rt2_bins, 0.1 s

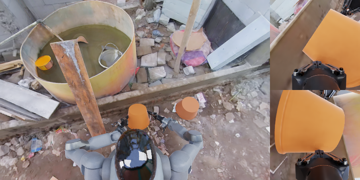R 527 -116 160, 56 80 -19, 22 8 97, 0. L 480 87 170, 82 -31 -48, -56 -58 -59, 0. Camera -1 -1 1568, 49 1 -87, 1 -100 -1

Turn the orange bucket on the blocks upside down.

0 123 125 127 128 132 127 255 122 128 125 127 132 128 255
